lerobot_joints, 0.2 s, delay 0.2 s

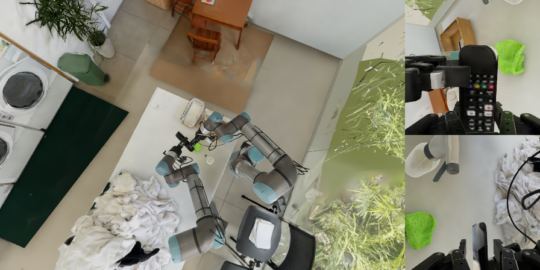R joints 64 -107 130 -107 -45 -8, 423 -154 221, 24 66 -71, 25 66 71, 45. L joints 47 -70 106 -160 -123 -39, 485 -158 209, -3 -72 -69, 24 67 -70, 51. Camera 300 -69 1551, 7 -14 -99, -89 -46 0
{"right_j1.pos": 64.4, "right_j2.pos": -106.9, "right_j3.pos": 130.4, "right_j4.pos": -107.4, "right_j5.pos": -45.4, "right_j6.pos": -8.1, "right_grip.pos": 51, "left_j1.pos": 47.4, "left_j2.pos": -69.7, "left_j3.pos": 106.0, "left_j4.pos": -160.4, "left_j5.pos": -123.3, "left_j6.pos": -38.6, "left_grip.pos": 58}

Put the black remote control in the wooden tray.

{"right_j1.pos": 64.7, "right_j2.pos": -106.7, "right_j3.pos": 130.9, "right_j4.pos": -108.2, "right_j5.pos": -45.4, "right_j6.pos": -7.8, "right_grip.pos": 5, "left_j1.pos": 47.4, "left_j2.pos": -69.7, "left_j3.pos": 106.0, "left_j4.pos": -160.4, "left_j5.pos": -123.3, "left_j6.pos": -38.6, "left_grip.pos": 13}
